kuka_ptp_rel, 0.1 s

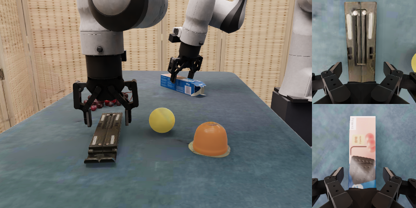R joints -18 11 6 -151 -77 166 71, 425 -313 44, 20 -28 -94, -80 -60 0, 75. L joints -6 33 -5 -113 5 145 23, 601 132 32, -1 -1 -100, -99 -15 1, 78. Camera 447 668 241, 8 -95 -29, -100 -8 -1

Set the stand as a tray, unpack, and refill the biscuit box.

R: PTP_REL {A1 0.04, A2 0.56, A3 -0.10, A4 0.36, A5 -0.82, A6 0.03, A7 0.75}
R: GRIP(75.0)
L: PTP_REL {A1 -0.03, A2 0.34, A3 0.04, A4 0.11, A5 0.03, A6 0.23, A7 -0.02}
L: GRIP(78.0)
